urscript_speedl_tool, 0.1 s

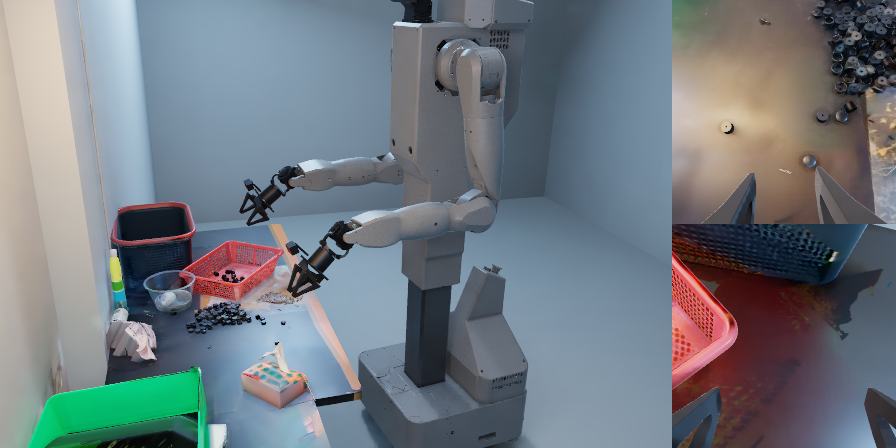R -323 745 2118, -75 63 -21, -38 -15 91, 89. L -118 774 1574, -67 68 -31, -34 9 94, 36. Base. Camera 884, 0 34 94, 100 0 0

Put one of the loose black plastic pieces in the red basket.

speedl(in_tool([0.000, 0.000, 0.000, 0.00, 0.00, 0.00]), a=5) # right
rq_move(2) # right
speedl(in_tool([0.005, -0.113, 0.112, -0.06, -0.41, -0.14]), a=5) # left
rq_move(153) # left
set_base([0.000, 0.000, 0.00])
